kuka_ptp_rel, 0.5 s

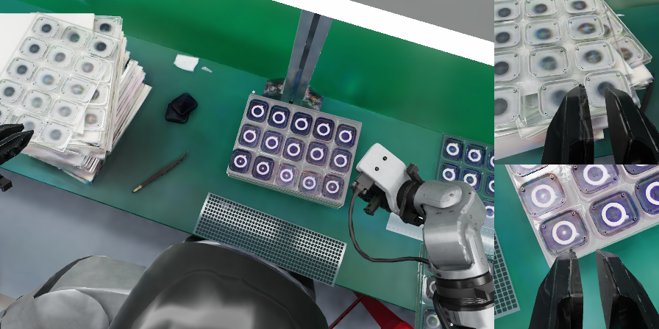R joints -42 -51 30 -10 14 49 63, 278 -105 92, 9 53 -84, 97 -24 -5, 13. L joints 56 42 87 -26 -51 51 -56, 111 371 219, 79 -6 -61, -6 -100 2, 12. Camera 102 20 720, 20 9 -98, 43 -90 0

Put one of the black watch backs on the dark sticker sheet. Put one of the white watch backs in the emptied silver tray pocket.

R: PTP_REL {A1 -6.59, A2 2.15, A3 7.19, A4 7.30, A5 -4.51, A6 -7.82, A7 5.41}
R: GRIP(11.2)
L: PTP_REL {A1 2.82, A2 6.39, A3 4.12, A4 -1.98, A5 -4.80, A6 12.41, A7 7.09}
L: GRIP(11.3)
